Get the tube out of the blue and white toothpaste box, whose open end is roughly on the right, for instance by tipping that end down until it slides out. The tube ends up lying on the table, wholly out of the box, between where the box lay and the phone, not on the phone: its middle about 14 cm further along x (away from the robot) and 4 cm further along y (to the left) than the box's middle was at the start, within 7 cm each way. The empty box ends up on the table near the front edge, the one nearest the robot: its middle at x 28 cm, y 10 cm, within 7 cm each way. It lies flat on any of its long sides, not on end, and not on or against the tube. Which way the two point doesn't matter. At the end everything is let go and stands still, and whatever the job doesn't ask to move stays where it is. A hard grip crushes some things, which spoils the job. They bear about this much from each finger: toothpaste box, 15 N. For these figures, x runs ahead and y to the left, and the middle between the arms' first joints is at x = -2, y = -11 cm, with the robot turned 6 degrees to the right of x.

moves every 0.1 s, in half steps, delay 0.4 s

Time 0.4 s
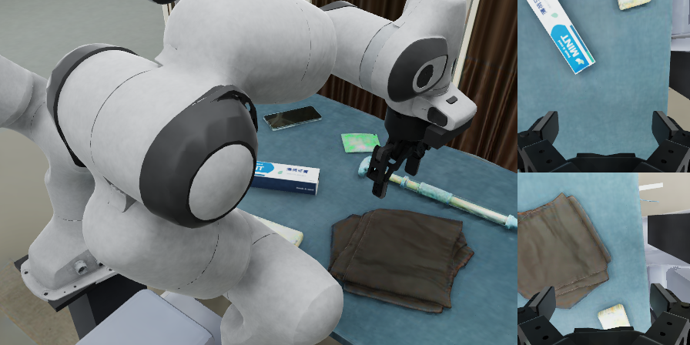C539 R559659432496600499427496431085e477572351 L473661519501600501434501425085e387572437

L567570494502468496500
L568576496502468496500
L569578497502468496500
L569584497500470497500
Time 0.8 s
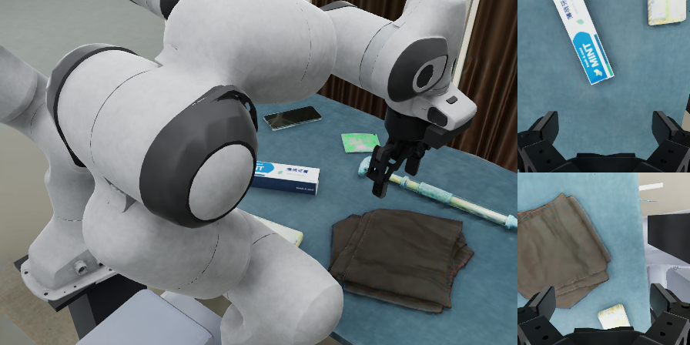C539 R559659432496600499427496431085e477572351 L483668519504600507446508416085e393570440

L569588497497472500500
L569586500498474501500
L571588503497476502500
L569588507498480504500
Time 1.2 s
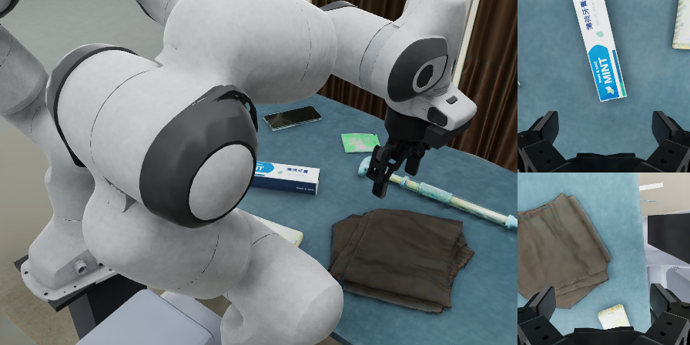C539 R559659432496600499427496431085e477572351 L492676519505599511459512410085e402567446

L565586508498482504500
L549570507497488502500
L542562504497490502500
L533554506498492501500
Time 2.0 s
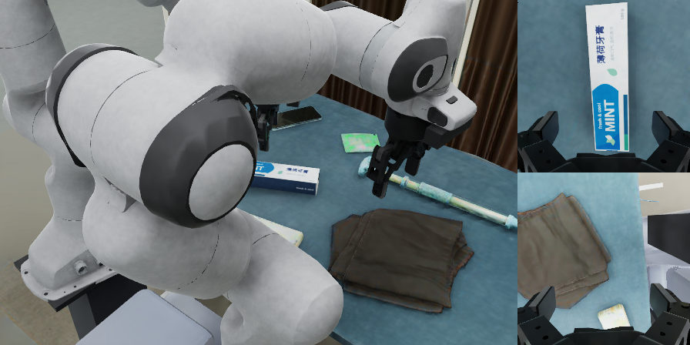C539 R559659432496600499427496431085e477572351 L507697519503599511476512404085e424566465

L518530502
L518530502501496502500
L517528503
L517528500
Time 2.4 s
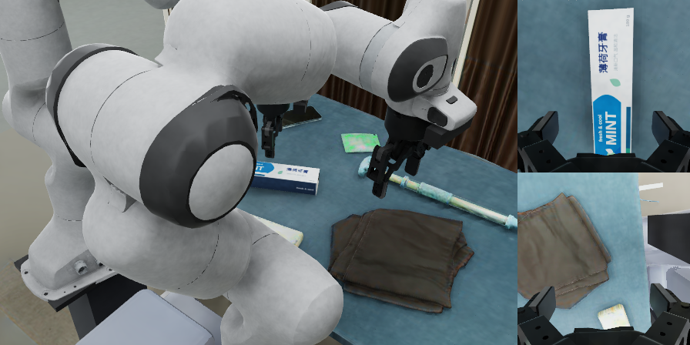C539 R559659432496600499427496431085e477572351 L510702519503599511478512403085e428567470

L514524500
L512518499
L510514500
L508512501
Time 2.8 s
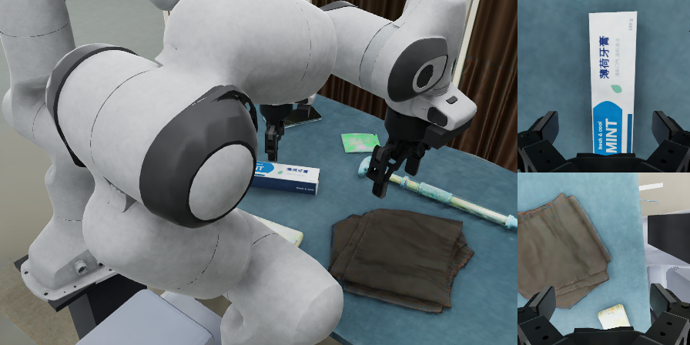C539 R559659432496600499427496431085e477572351 L512705519502599512480512403085e430568473

L507510500
L506510501
L504510499
L504508499
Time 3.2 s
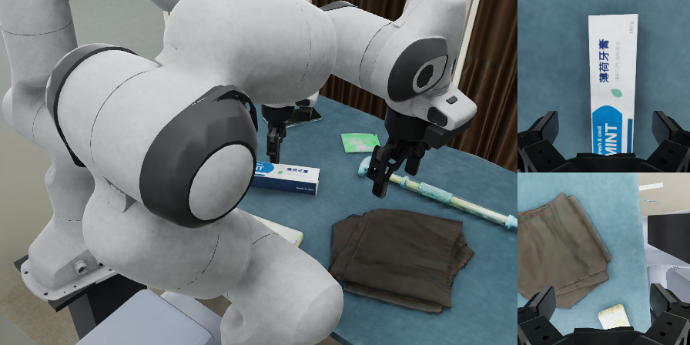C539 R559659432496600499427496431085e477572351 L513706519502599512480512403085e431568475

L504506499
hold
hold
hold
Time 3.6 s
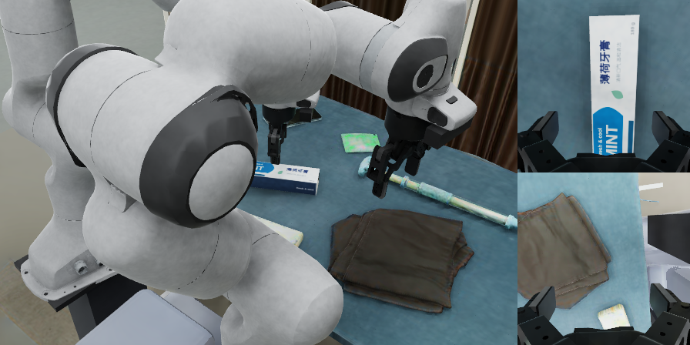C539 R559659432496600499427496431085e477572351 L513706519502599512480512403085e432569476

L497496500
L497498500
L497498500
L497498500
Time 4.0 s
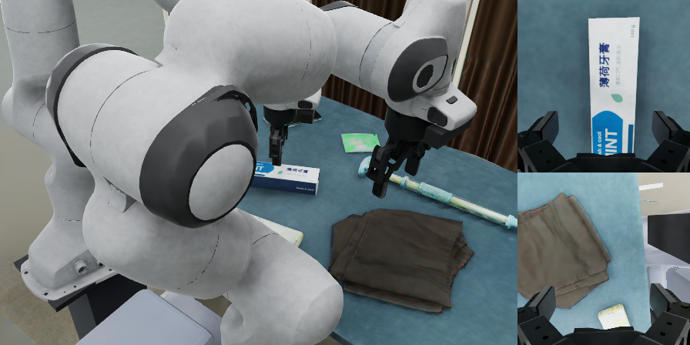C539 R559659432496600499427496431085e477572351 L514708519502599512480512403085e433569477

L497498500
L497498500
L497498500
L496514501
L491532501
L488554501
L486574500
L486582500
L487578499494498499500
L492568499
L496546498
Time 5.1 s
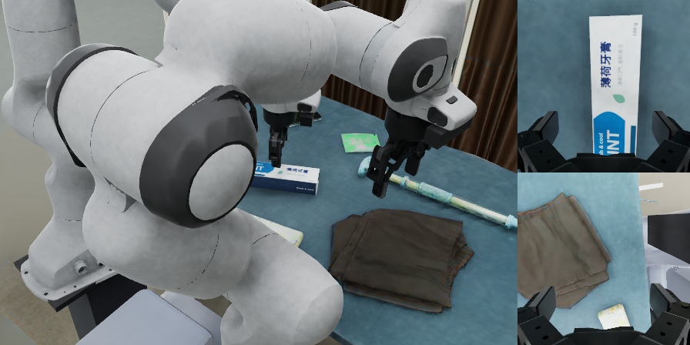C539 R559659432496600499427496431085e477572351 L514709520502599513480514403085e433570478

L499536498
L502528499
L503526500
L502526503
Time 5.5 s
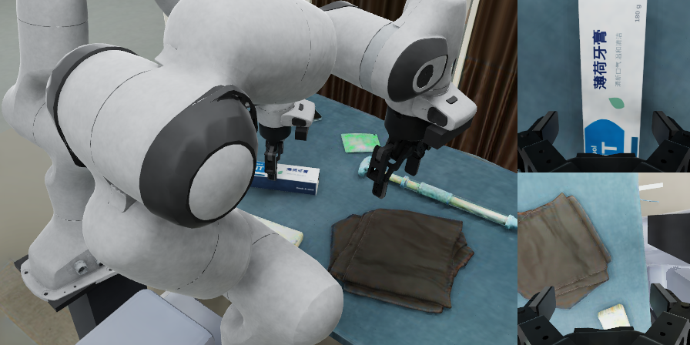C539 R559659432496600499427496431085e477572351 L511720520503599512480512403085e438573486

L502528503
L502528503
L503528505
L505522504
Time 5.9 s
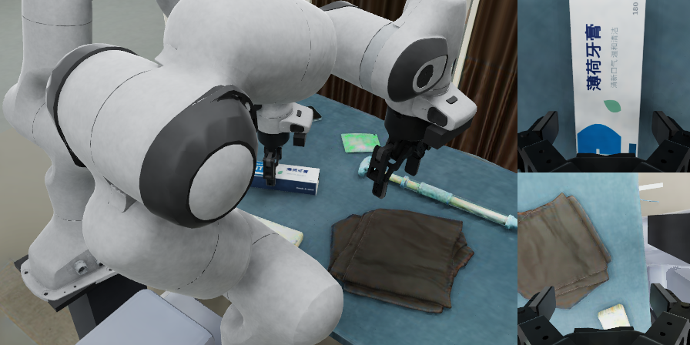C539 R559659432496600499427496431085e477572351 L510723519503599511480512403085e440575488

L506518505
L506512505
L506510505
L506508505
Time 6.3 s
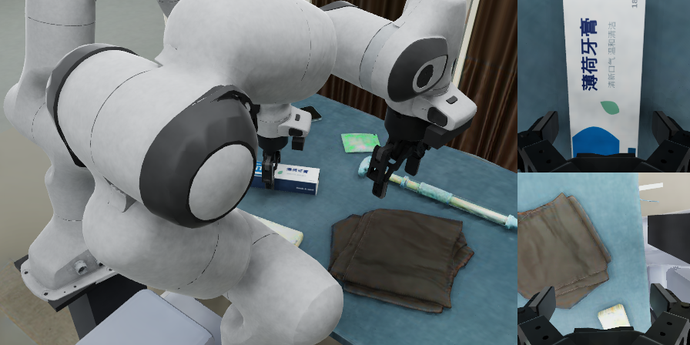C539 R559659432496600499427496431085e477572351 L510726519503599511480512403085e442576489

L506508505
L505508504
L504508502
L503506500
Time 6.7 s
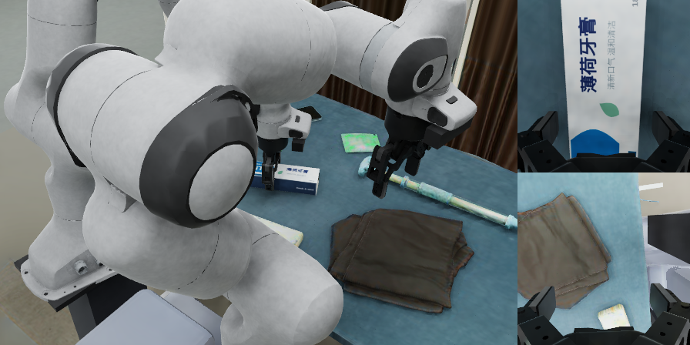C539 R559659432496600499427496431085e477572351 L510727519503599511480511403085e442576490

hold
hold
hold
L498496501
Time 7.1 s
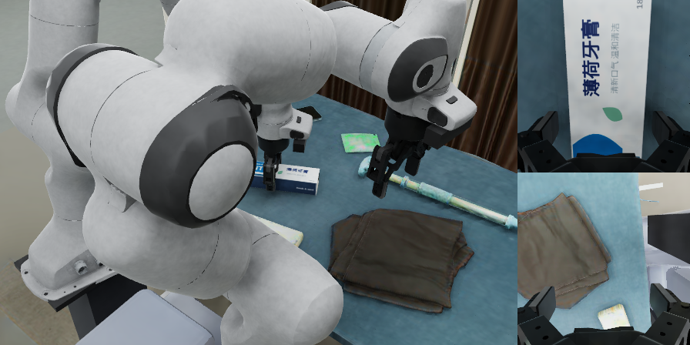C539 R559659432496600499427496431085e477572351 L510728520502599511480512403085e443577490

L498496501
L498496501
L498496501
L498496501
L498496501
L498496501500500500470
L498496501500500500470
L497496500500500500471
L497496500500500500485
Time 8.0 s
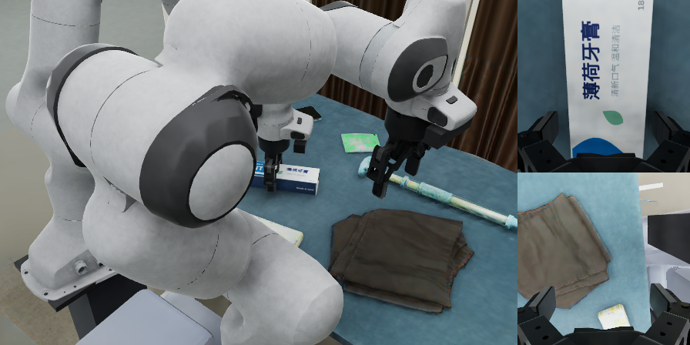C539 R559659432496600499427496431085e477572351 L511728520502599511481511403085e444577491

L497496500
hold
hold
hold
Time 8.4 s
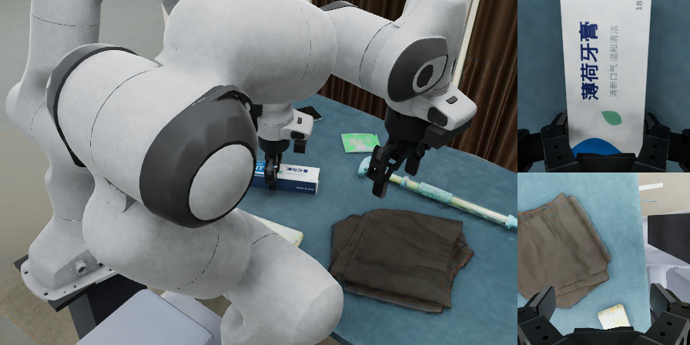C539 R559659432496600499427496431085e477572351 L511728520502599511481511403056e444577491

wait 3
L499486496
L499474496
L498448497
L493428497
L492438499
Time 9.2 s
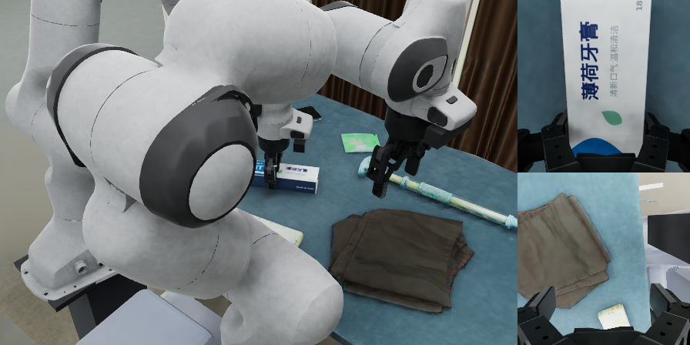C539 R559659432496600499427496431085e477572351 L511728520502599511481512403055e444577490

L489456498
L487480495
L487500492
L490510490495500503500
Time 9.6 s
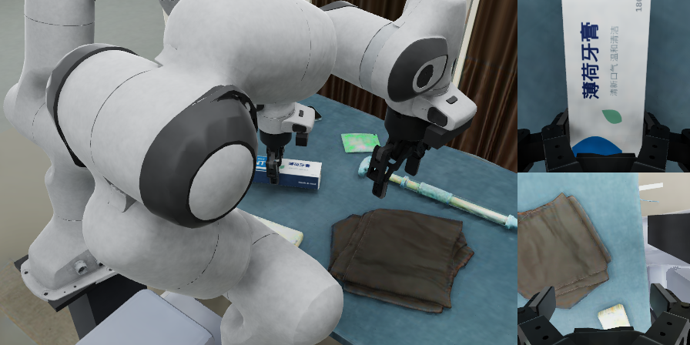C539 R559659432496600499427496431085e477572351 L512722520503599511481512403055e441575488

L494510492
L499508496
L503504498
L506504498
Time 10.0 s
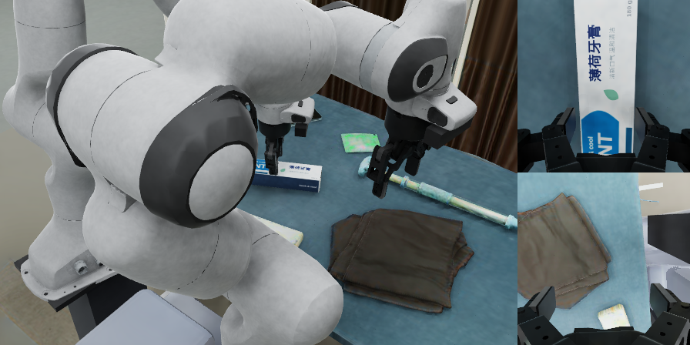C539 R559659432496600499427496431085e477572351 L511717521503599513481513403055e437572484

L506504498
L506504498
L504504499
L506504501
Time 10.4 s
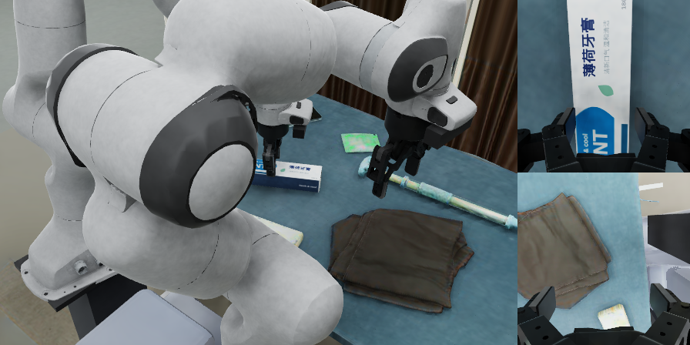C539 R559659432496600499427496431085e477572351 L510718520502599512481512403055e437572484

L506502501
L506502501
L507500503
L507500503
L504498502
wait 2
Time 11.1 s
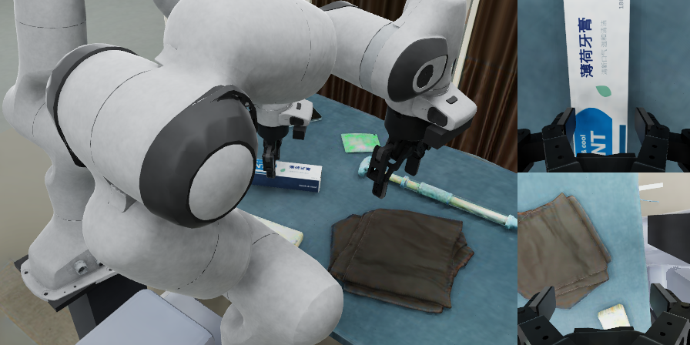C539 R559659432496600499427496431085e477572351 L510718520502599511480512403055e437572484

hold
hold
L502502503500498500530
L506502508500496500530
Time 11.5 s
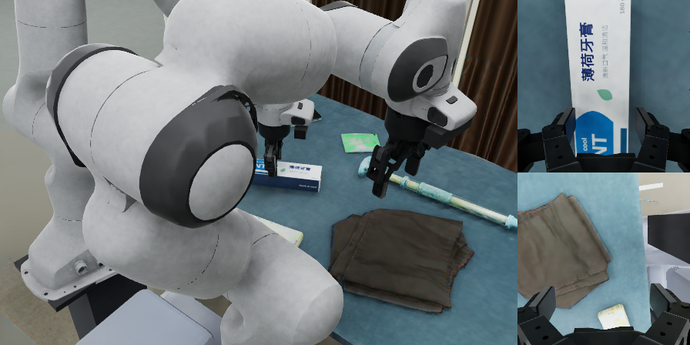C539 R559659432496600499427496431085e477572351 L511718520502599511480512403055e438572484

L508516511500496500530
L509528513500496500518
L510530510500496500506
L507534507
L507532507
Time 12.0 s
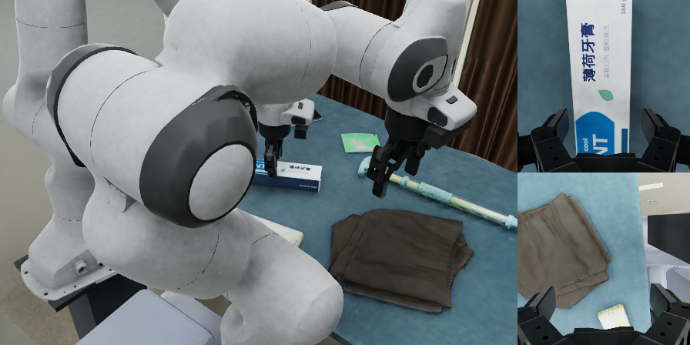C539 R559659432496600499427496431085e477572351 L511718520502599511480512403067e438573484

L507528507
L506524508
L506522508
L506522508
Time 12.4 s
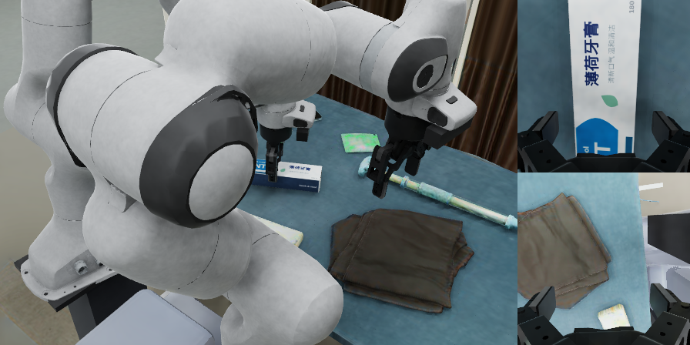C539 R559659432496600499427496431085e477572351 L511722521501600510482510402085e440575487

L505520507
L506514505
L506508505
L506504505
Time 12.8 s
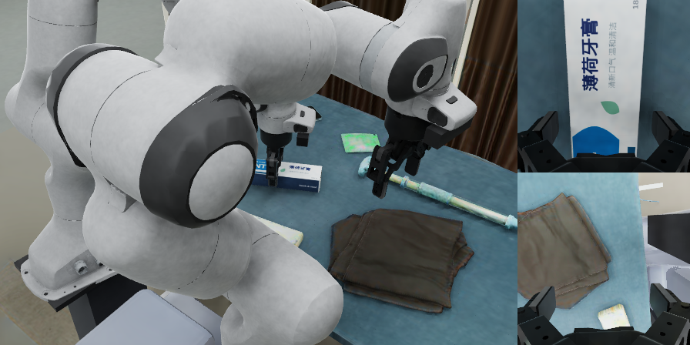C539 R559659432496600499427496431085e477572351 L511726521500600510482510402085e443576489

L506500505
L505500504
L505500504
L504500502
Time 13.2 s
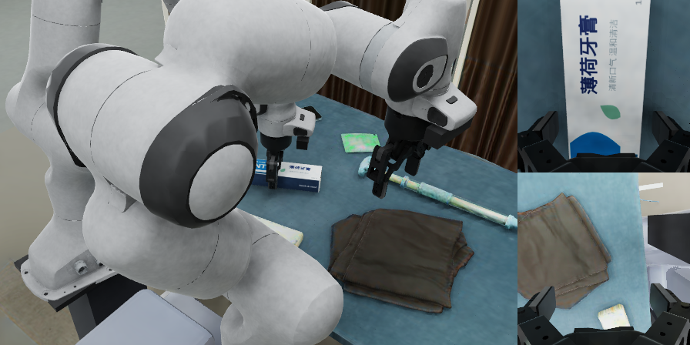C539 R559659432496600499427496431085e477572351 L511728521500600509483509402085e444578491

hold
hold
hold
hold
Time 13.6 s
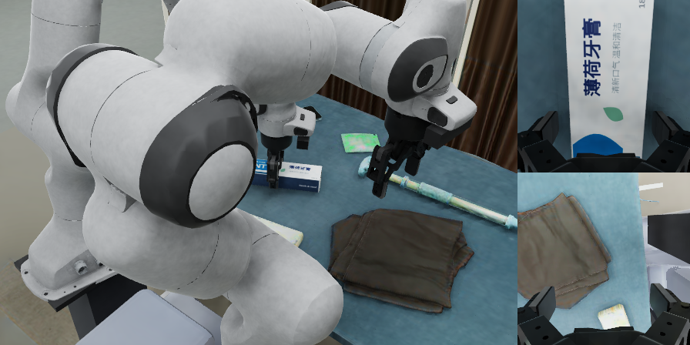C539 R559659432496600499427496431085e477572351 L512728522501599511483511402085e444578491

hold
L497500500500500500470
L497500500500500500470
L497500500500500500471
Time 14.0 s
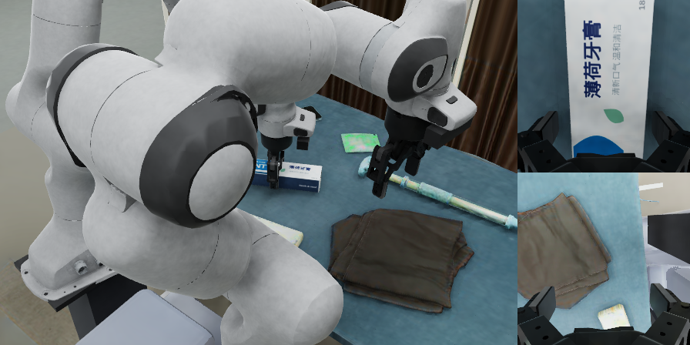C539 R559659432496600499427496431085e477572351 L512728522502599511482512402085e444578491

L499500498500500500485
hold
hold
hold
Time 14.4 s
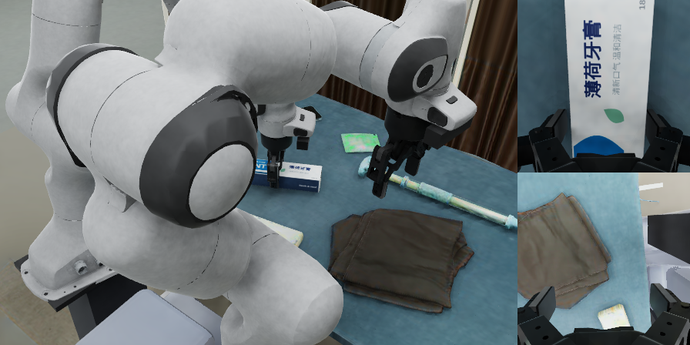C539 R559659432496600499427496431085e477572351 L512728522502599512482512402063e444578491

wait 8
L499494498
L499488498
L499476498
L499464498
L499448498
L497434500
L492438503
L486448505
L483462504
L484472502
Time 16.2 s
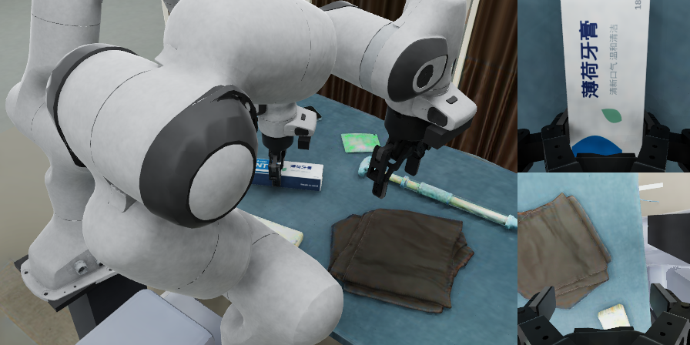C539 R559659432496600499427496431085e477572351 L513727522503599511483512402055e444577490

L486476500
L488478501
L491478504
L492482503
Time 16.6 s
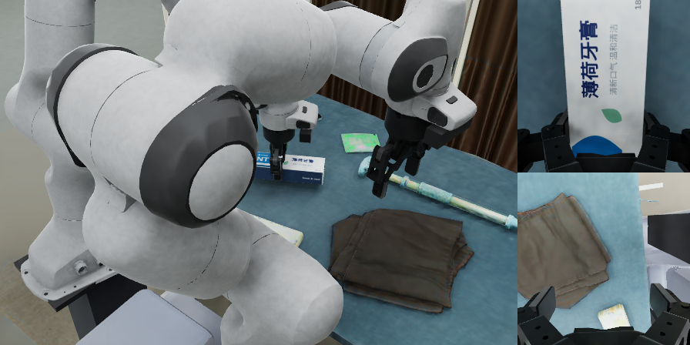C539 R559659432496600499427496431085e477572351 L514722522503599513483513402055e441575488

L494488502
L497496500
hold
L503504498
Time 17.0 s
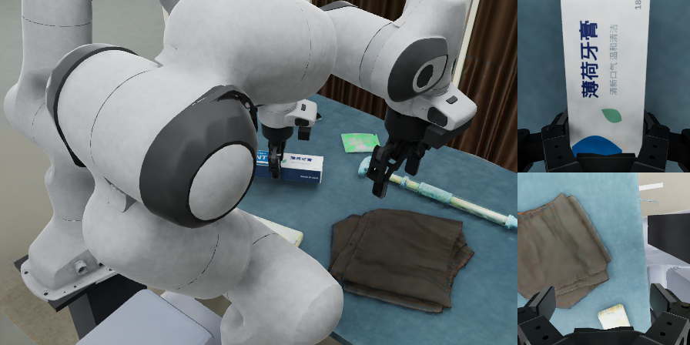C539 R559659432496600499427496431085e477572351 L512721522502599512483512402055e440574487

L504506499
L506504501
L506504501
L506504501
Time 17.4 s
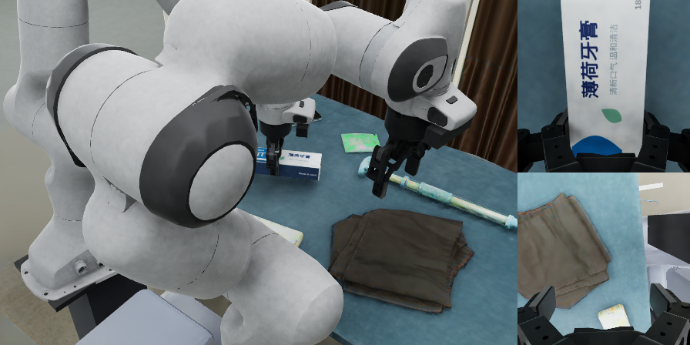C539 R559659432496600499427496431085e477572351 L511719522502599512482512402055e438573485

L506504501
L506504501
L506504501
L501494512500492503500
L498484521499484506500
L493468542501470512500
L487454558502460516500
L485448572504454519500
L480446578505450524500
L475456582504450527500
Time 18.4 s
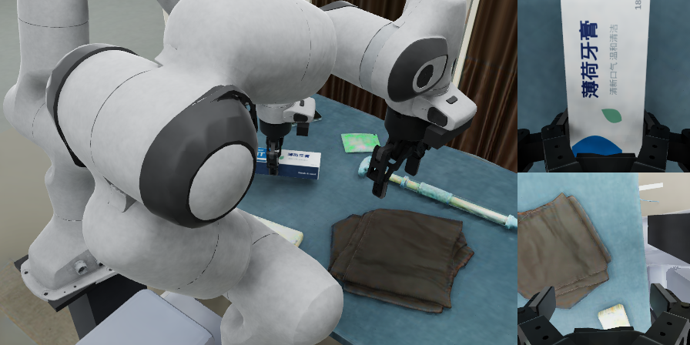C539 R559659432496600499427496431085e477572351 L511719523500599511486511402055e438573485

L472468581501450529500
L474482580498452531500
L478496579494454533500
L491504573492462540500
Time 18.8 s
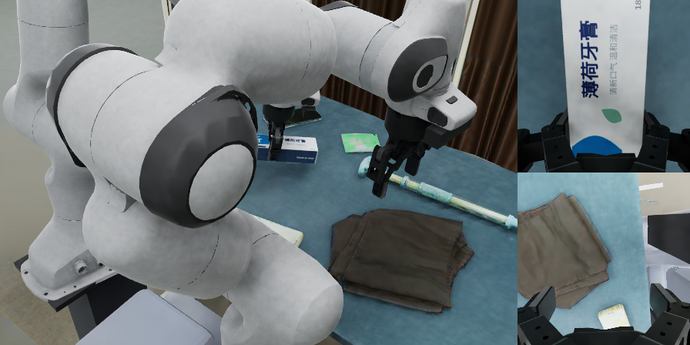C539 R559659432496600499427496431085e477572351 L508713531487599509505510401055e438573486

L503506569490470544500
L523504557488480548500
L538502547487486551500
L548498540488490553500
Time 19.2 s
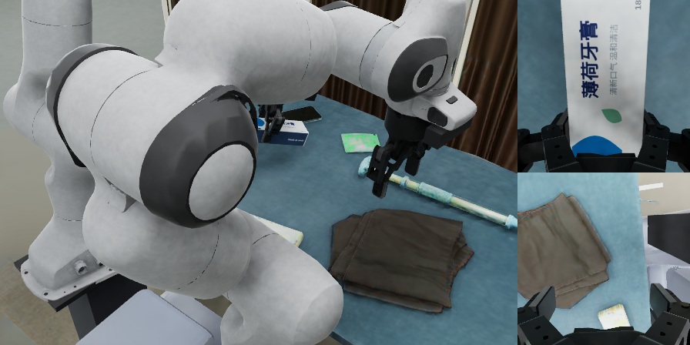C539 R559659432496600499427496431085e477572351 L503707541470595502523510403055e441576490

L553496536488494553500
L549490538492496550500
L543484540492498547500
L522476541499498533500
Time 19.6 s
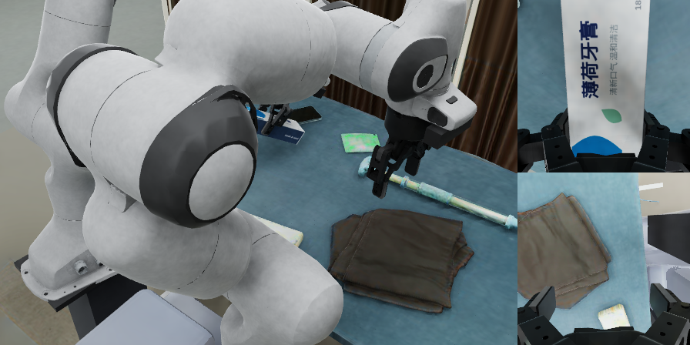C539 R559659432496600499427496431085e477572351 L503706546449586490529506404055e450586499

L502470538505500521500
L475456530511500509500
L449440522516500501500
L427434511518500494500
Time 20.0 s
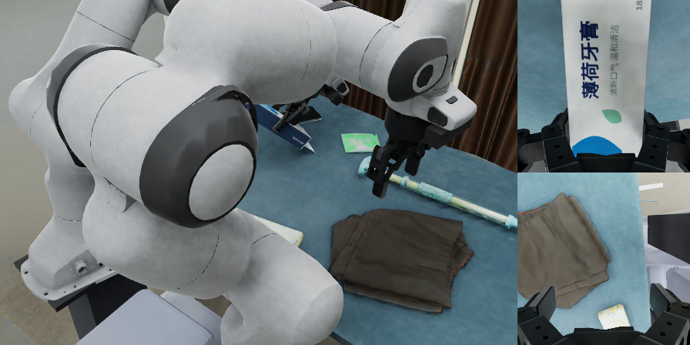C539 R559659432496600499427496431085e477572351 L510703546432571481529502404055e463600505

L407436497519500489500
L389458486520500480500
L378480477521500475500
L379516471521498470500
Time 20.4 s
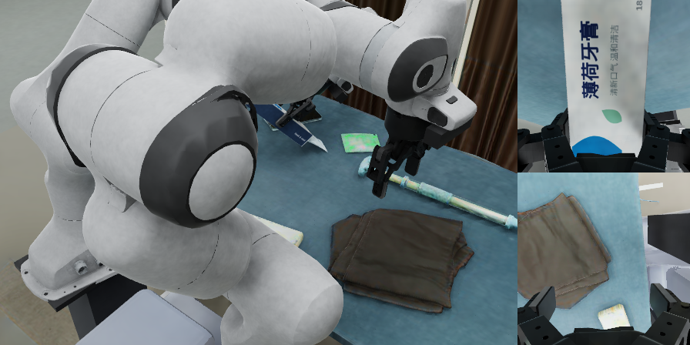C539 R559659432496600499427496431085e477572351 L510700547430568480529503404055e465602505

L385544469521498468500
L408542475519496474500
L421554478517496473500
L434562483520496469500
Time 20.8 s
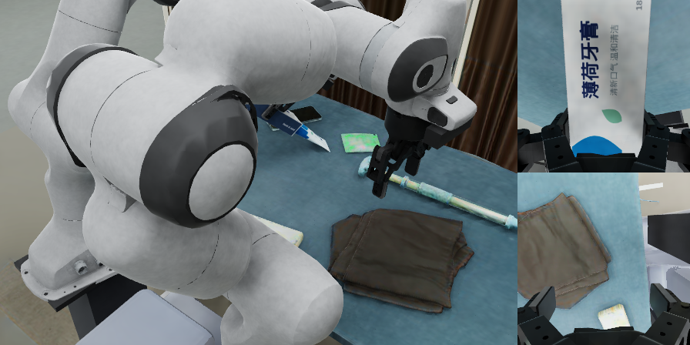C539 R559659432496600499427496431085e477572351 L501694545437576485529506405055e454588499

L449552490519496474500
L446558489517494473500
L446562489519494472500
L455546493518494477500
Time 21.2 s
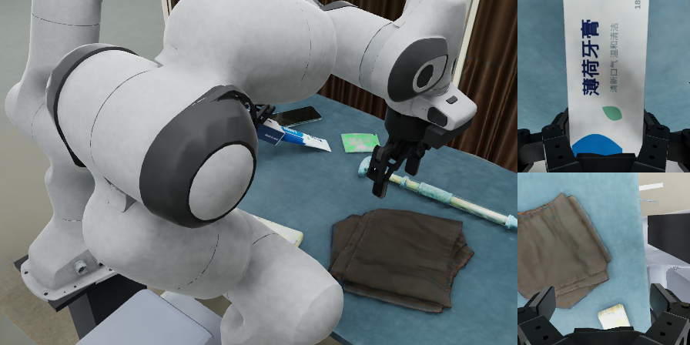C539 R559659432496600499427496431085e477572351 L490702541449585490530507405055e443577492

L450548492517494478500
L450550492519494479500
L432534487517496486500
L408520477512496496500
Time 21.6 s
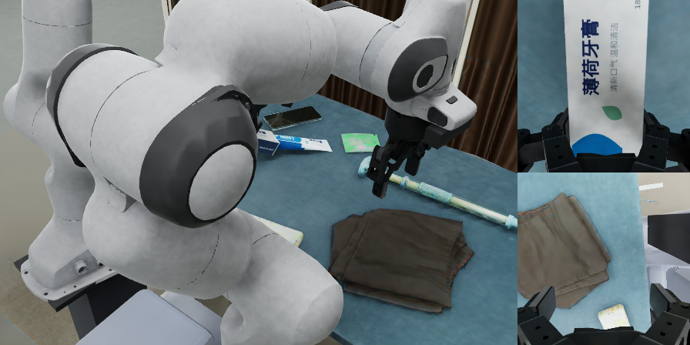C539 R559659432496600499427496431085e477572351 L485713539462592494531507405055e438575489

L414504480510498503500
L411488478510498503500
L414478480512500499500
L414472480512502499500
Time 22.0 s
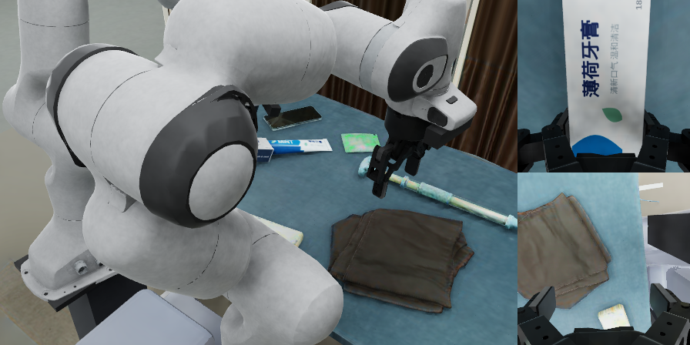C539 R559659432496600499427496431085e477572351 L480721537472596497533507406055e436573488

L422474484512502499500
L428450485516504484500
L431428486521504470500
L443436489520504473500
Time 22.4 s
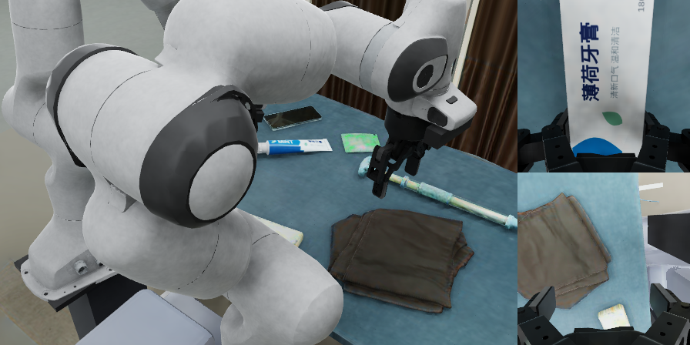C539 R559659432496600499427496431085e477572351 L470721533471596496535507407055e431571485

L454448486516500481500
L471468486509500489500
L487486489505500494500
L494498495
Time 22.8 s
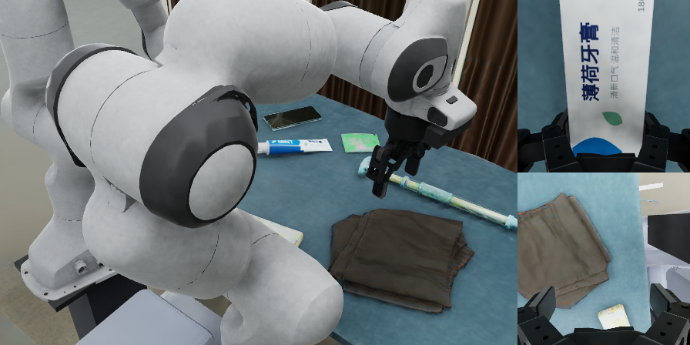C539 R559659432496600499427496431085e477572351 L462716531478597501535509407055e424567476

L497502495
L495502496
L495502496
hold
